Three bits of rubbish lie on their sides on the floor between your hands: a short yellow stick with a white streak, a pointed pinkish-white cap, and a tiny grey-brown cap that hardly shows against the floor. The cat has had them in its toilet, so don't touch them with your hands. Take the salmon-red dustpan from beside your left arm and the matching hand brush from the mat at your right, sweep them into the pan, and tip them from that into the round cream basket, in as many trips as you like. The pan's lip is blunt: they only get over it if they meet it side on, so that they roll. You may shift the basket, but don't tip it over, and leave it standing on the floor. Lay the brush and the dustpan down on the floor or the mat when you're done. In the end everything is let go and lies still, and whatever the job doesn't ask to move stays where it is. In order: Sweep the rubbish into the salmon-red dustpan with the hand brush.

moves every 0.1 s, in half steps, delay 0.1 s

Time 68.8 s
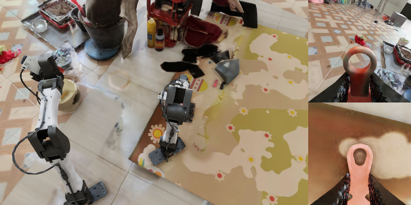C561 R534756386482598504525501597028 L360676398415525547540471587030

L495516485498496493490
L492516467500490487490
L478518421505478473490
L468514375508468460490
L460504334513458448490
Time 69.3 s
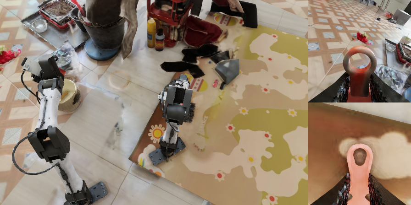C561 R534756386482598504525501597028 L360679395415531543534469589030

L451492311517450443490
L455508306518450439490
L469534315512454437490
L481564326506458434490
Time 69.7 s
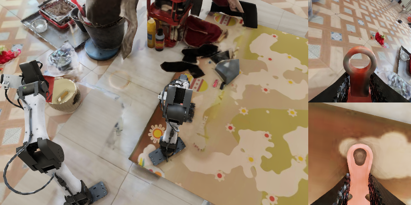C561 R534756386482598504525501597028 L350676367417550525500455590030

L488588329500460432490
L496608336498464432490
L500614340498466432490
L505614346498470432490
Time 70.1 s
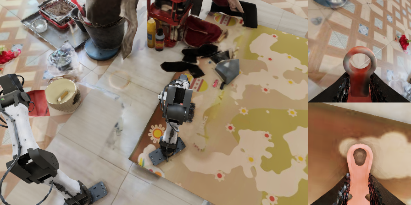C561 R534756386482598504525501597028 L343689343432573508469461587030

L507610353498470435490
L511612364499474436490
L516618377498476438490
L520626396498480441490
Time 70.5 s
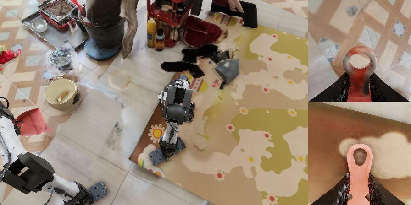C561 R534756386482598504525501597028 L338706321455589497445475580030

L523634415498484443490
L525654437498490443490
L522674456497494445490
L518674473498496451490
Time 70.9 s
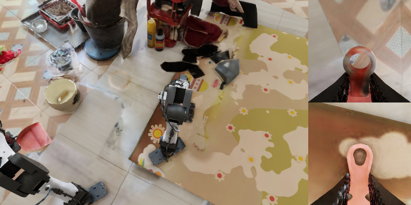C561 R534756386482598504525501597028 L338725308479597491433492574030

L516660482500496460490
L515618489502498473490
L515588492503498484490
L516558493502500489490
